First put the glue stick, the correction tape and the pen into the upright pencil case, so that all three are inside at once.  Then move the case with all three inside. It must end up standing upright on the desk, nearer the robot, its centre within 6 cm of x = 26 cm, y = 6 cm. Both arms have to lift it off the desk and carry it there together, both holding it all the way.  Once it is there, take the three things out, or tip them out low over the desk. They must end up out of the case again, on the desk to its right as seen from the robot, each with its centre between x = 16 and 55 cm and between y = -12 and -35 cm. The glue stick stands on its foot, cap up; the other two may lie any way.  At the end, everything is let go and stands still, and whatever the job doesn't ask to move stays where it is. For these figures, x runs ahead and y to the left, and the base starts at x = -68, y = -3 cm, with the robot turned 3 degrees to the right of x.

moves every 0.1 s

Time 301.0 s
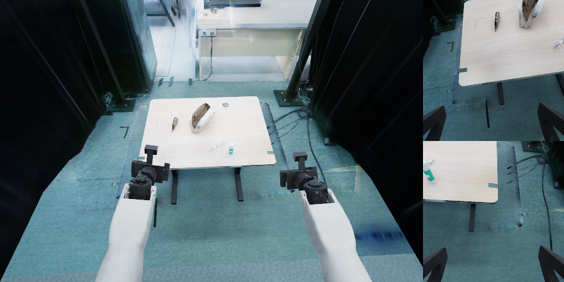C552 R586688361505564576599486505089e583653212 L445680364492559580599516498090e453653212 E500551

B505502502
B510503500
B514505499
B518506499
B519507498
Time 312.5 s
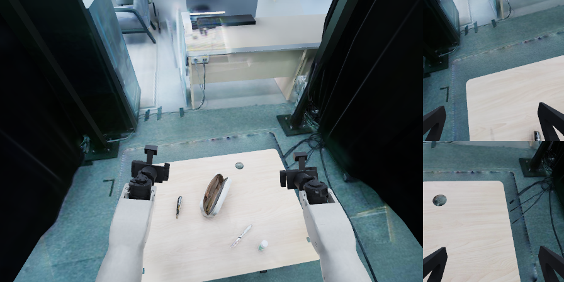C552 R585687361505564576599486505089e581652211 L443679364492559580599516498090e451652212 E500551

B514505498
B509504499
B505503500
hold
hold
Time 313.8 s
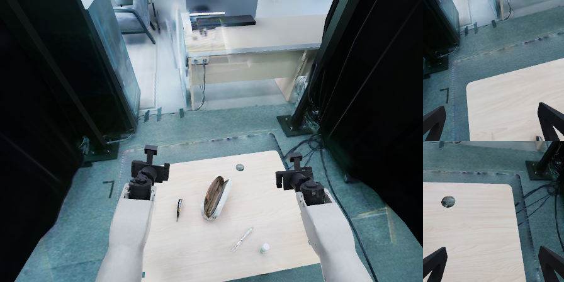C552 R576688364501564576599486511089e582652214 L441680368493559580599516498090e447653216 E500551

R485498498501493499500e522496499
R484498496501492498500e525495499
R484500494500492498500e527494499
R482503491499492498500e529493499
R481506487499491498500e531492499
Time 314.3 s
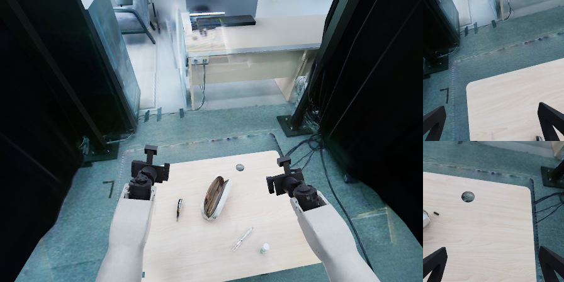C552 R565690359490565575596485525089e594650213 L441680368493559580599516498090e447653216 E500551

R482507484499490499500e533490498
R485509481498490498500e534489498
R487513477497490498500e535487498
R487516473496490498500e535486498
R489518470495491498500e535485498
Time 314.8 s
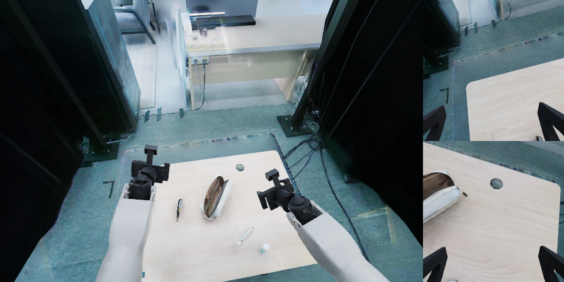C552 R554696347478570568589486543089e610644212 L441680368493559580599516498090e447653216 E500551

R493519467495491498500e535483498
R496520465495491498500e534482498
R500521463494492498500e533481498
R503522460493493497500e532480499
R505522459493494497500e530480498
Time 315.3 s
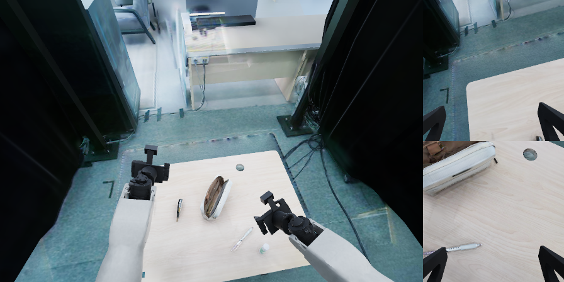C552 R551708327470578555582491557089e625636211 L441680368493559580599516498090e447653216 E500551

R508520461493494498500e529480499
R511518462493495498500e527480499
R513517463494496498500e525480499
R513515465494496498500e522481499
R513514467494496498500e520483499
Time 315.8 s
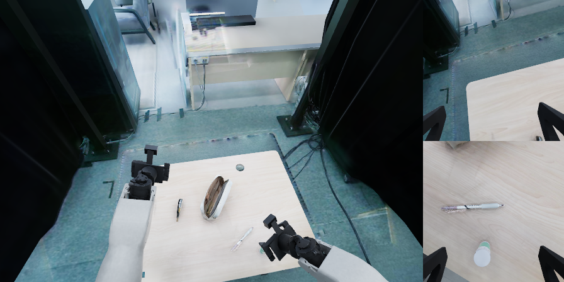C552 R554717307468585543576496564089e637627210 L441680368493559580599516498090e447653216 E500551

R513511471495497498500e517484500
R512509475495498498500e514486500
R510507481496499498500e511489500
R508504488e508492500
R506501494e505495500
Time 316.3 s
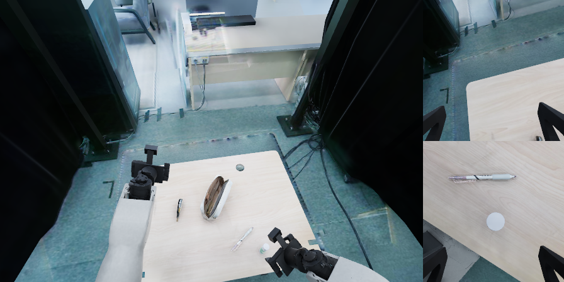C552 R559722296469588536575499567089e643621210 L441680368493559580599516498090e447653216 E500551

R503500497e503497500
hold
hold
hold
hold
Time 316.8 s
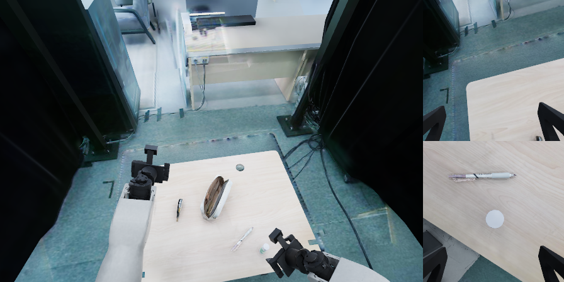C552 R559721296469588536575499567089e643621210 L441680368493559580599516498090e447653216 E500551

L505512493496500499461
L511525485491500498461
L513530483490500497476
L516532482490500497500
L515532481489499497500
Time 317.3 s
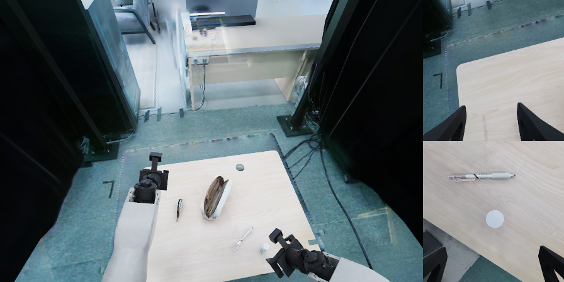C552 R559721295469588536575499567089e644621210 L445691361494570571599512496050e450653214 E500551

L514529482490500497500
L515529483490500497500
L514531481489500497500
L514529483490500497500
L515529483490500497500
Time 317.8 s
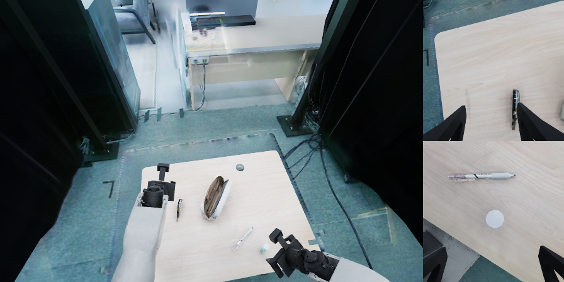C552 R559721295469588536575499567089e644621210 L451705353497581558600507495050e453653214 E500551

L515531481490499497500
L514528483491500497500
L515528484490500497500
L512528486490500497500
R500498501 L510522488491499497500
